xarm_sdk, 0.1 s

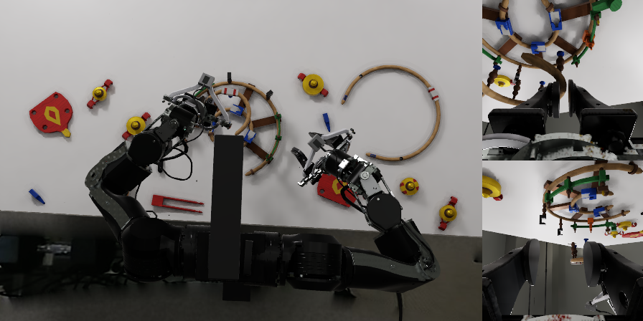R 273 -147 160, 53 61 -59, -75 66 0, 50. L 353 92 166, 47 -17 -87, 35 94 0, 10. Camera 10 -17 1560, 15 1 -99, 7 -100 0
right.set_servo_cartesian([273.3, -147.4, 159.6, 179.7, 54.0, -131.6])
right.set_gripper_position(506)
left.set_servo_cartesian([352.6, 91.5, 165.6, 179.8, 29.7, 159.4])
left.set_gripper_position(104)

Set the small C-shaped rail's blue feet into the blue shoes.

right.set_servo_cartesian([273.3, -147.3, 159.6, 179.6, 54.0, -131.7])
right.set_gripper_position(511)
left.set_servo_cartesian([344.3, 83.1, 167.0, 180.4, 29.9, 158.2])
left.set_gripper_position(0)
